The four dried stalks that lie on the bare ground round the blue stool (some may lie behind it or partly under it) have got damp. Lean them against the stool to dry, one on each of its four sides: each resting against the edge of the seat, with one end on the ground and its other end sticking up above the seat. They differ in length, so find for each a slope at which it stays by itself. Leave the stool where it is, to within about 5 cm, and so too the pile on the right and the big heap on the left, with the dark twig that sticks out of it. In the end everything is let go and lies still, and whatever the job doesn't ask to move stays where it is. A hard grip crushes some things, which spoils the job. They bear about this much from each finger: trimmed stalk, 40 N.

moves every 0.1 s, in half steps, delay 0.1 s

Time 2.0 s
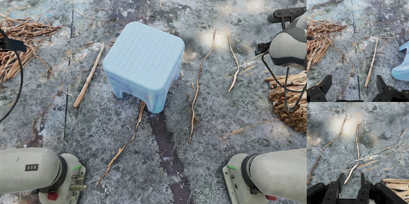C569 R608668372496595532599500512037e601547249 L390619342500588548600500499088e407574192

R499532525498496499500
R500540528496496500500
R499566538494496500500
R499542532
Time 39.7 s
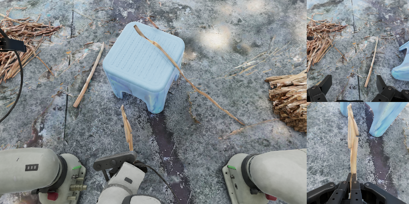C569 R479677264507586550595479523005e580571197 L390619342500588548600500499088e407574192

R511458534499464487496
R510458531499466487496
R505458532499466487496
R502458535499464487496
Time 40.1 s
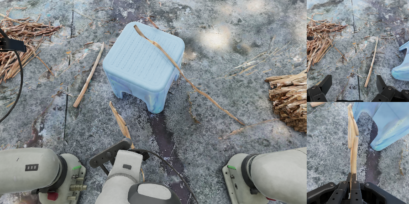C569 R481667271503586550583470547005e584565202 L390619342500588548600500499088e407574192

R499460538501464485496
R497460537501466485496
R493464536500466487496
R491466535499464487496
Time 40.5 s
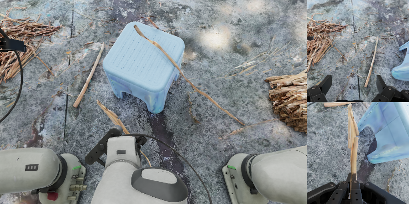C569 R480659279498586551564461567005e587561208 L390619342500588548600500499088e407574192

R489472534499464487496
R488474534499466485496
R484478532501466485496
R484482532501466485496
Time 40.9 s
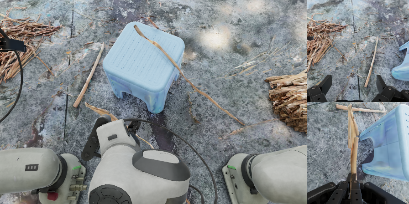C569 R477653287495586551539455580005e587557215 L390619342500588548600500499088e407574192

R484488532501464485496
R482492532499464485496
R481496527499466485496
R481498527501466485496
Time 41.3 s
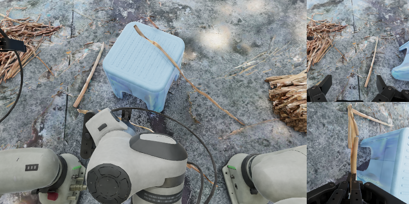C569 R474651293491587549511452587005e585553223 L390619342500588548600500499088e407574192

R480502525501466485496
R483506524502466484496
R483508524502466484496
R482510521501466485496
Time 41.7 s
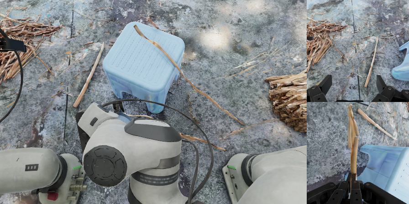C569 R470652298489587548482451585005e582551231 L390619342500588548600500499088e407574192

R483512517502466484496
R484514520502466484496
R485516518502466484496
R486518516502466484496
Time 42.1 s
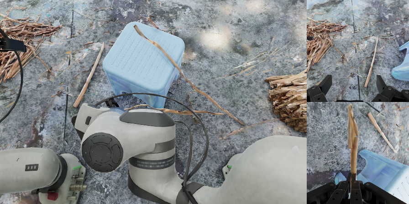C569 R467655302488588546455453576005e579549241 L390619342500588548600500499088e407574192

R486518516502466484496
R484518515502466484496
R486520514502466484496
R487522512502466484496
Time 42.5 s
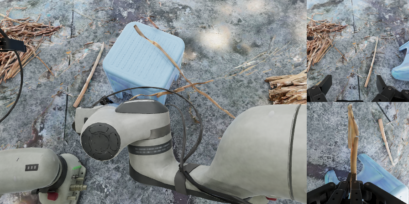C569 R465659305487588545431460560005e576549252 L390619342500588548600500499088e407574192

R489522513502466484496
R489522513502468484496
R491522512504468484496
R492518510503472486496
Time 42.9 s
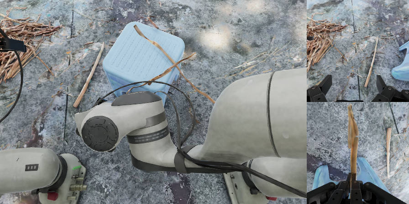C569 R463664308487589544414468540005e575550263 L390619342500588548600500499088e407574192

R493514506502480490496
R494512504501484492496
R495512502501484492496
R496514505501484492496
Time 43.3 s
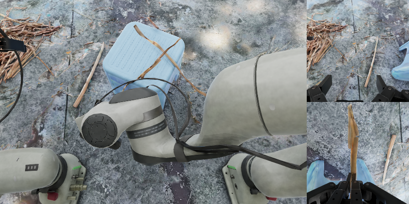C569 R462667309487589543407474527005e574551270 L390619342500588548600500499088e407574192

R495510507500486494496
R497510503500488494496
R496508500502488494496
R496506500501492496496
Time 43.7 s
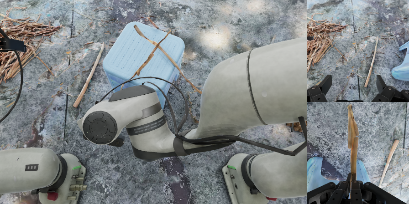C569 R461669310487590542404478517005e573552273 L390619342500588548600500499088e407574192

hold
hold
hold
hold
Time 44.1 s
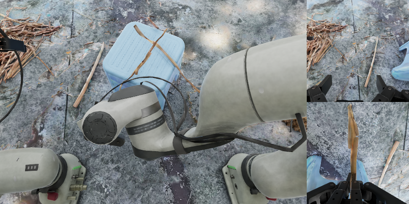C569 R461669311487590542404479516005e573552274 L390619342500588548600500499088e407574192

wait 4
R504506500
R506512500497500501496
R508516501
R506516502496498500496
R503510503
R501506503
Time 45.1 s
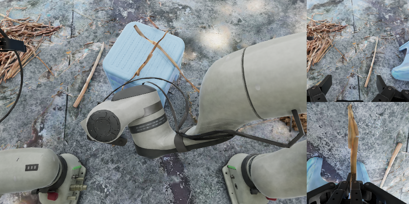C569 R463672311487591540403479516005e572553275 L390619342500588548600500499088e407574192

R499500502502500501534
R500502500502500501534
R500502500499500502531
R502502501499500502522
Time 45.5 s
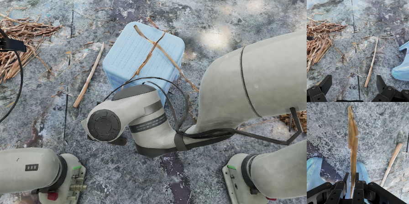C569 R463672311487591540404479516029e573553275 L390619342500588548600500499088e407574192

R502490494500500500518
R504478489500500500509
R509446476500502500506
R515428469
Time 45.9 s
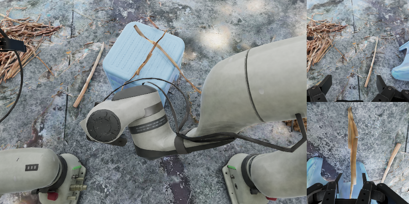C569 R463667309487591540404479516043e574551267 L390619342500588548600500499088e407574192

R515432469
R512450473
R506482489
R503498503
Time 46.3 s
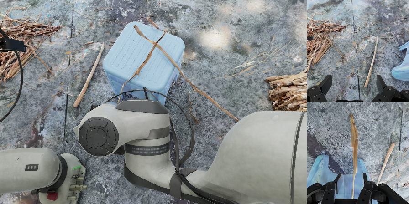C569 R465656303487590541404479516046e577549246 L390619342500588548600500499088e407574192

R500504504
hold
hold
hold
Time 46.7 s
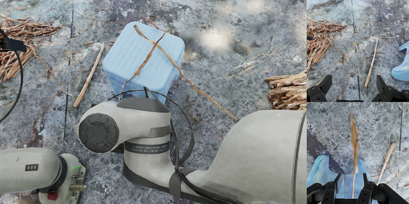C569 R465656304487591540404479516046e577549245 L390619342500588548600500499088e407573193

hold
R514494503500502500500 L505514504496502500495
R528486506500506500500 L509530510491504501495
R547474506499510502500 L517550517487506501483
R557470506497514501500 L521558523487506501487
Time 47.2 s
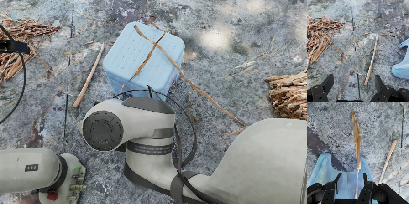C569 R470654305488590541405478521046e580549239 L392625343501590543600501497081e406569197

R559472509497512501500 L520556520487506501490
R557472508497512501500 L520556520489506502486
R560472509497512501500 L522558521487508501487
R565470509497512501500 L523564523487508501487
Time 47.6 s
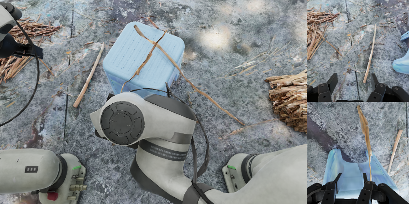C569 R483647308492591541408477531046e587551228 L397638347501594533600502491062e404561207

R539482504497508501500 L513540517491504501495
R540484506499508502500 L513536516493504502488
R550480510499510502500 L519546513491506501488
R566470511499512502500 L524568522489508502491
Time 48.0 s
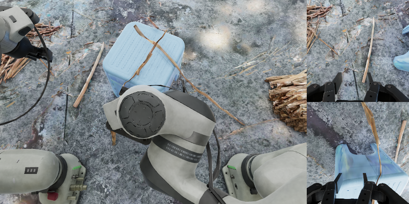C569 R493643311494590542411476538046e593553221 L400648350501597526599502487045e403555218

R540482500497508501500 L514544520494504500500
R538484506497506501500 L513536516494504500494
R551480512499510502500 L519546513491506501494
R567472514499512502500 L524570522489506500495
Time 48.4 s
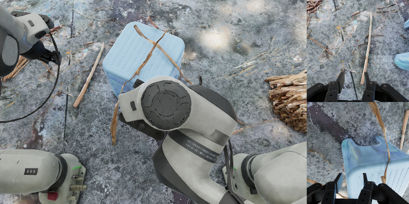C569 R503638314496590542414475545046e599556215 L403659353501598519598502483038e403550230

R540484500499506502500 L516544521494504500500
R538488506497506501500 L513536516494504500500
R553484513499510502500 L519544513493506502500
R568474517499512502500 L524570522491506501500
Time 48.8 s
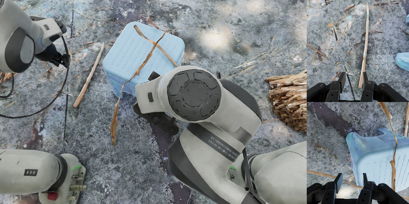C569 R514634316497590542418474551046e604560210 L407670356501599513598502479038e403547244

R540484506499506502500 L514546520496504500500
R538488507499506502500 L512536515494504500500
R551486512499510504500 L516544514493504502500
R569478515500512504500 L524568522491506501500
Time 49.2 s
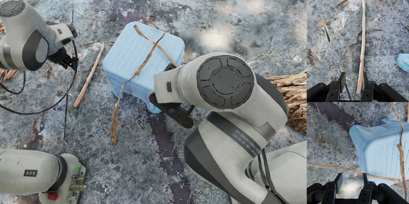C569 R526629319499590543424471558046e609564204 L411683360501600507597501475038e404547259

R542486507499506502500 L517546519496504500500
R541490509500506500500 L512534515496504500500
R554486516499510502500 L514538514495504502500
R570480519500512504500 L521562518491506501500
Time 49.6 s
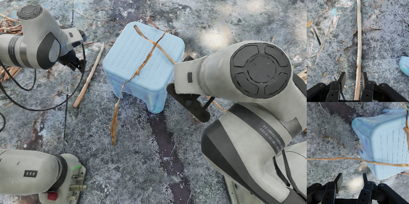C569 R535627322500590544428470562046e611568200 L414690362501600504596500472038e405549271

R540488506501506503500 L513542517
R540492508501506503500 L505518510
R554488516500510504500 L503508503500502500500
R572484520500510504500 L507520505497502501500
